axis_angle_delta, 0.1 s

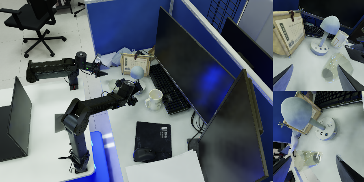R 329 34 143, 34 76 -56, 35 -65 -67, 88. L 233 243 120, 92 -33 -22, -23 -90 37, 89. Camera 178 -733 1075, 16 62 -77, 97 -25 0

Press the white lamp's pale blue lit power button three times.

right position: 0.1 0.1 0.3; rotation: 0.79 -0.58 0.20 0.6; gripper: 8.8
left position: 0.0 0.0 0.0
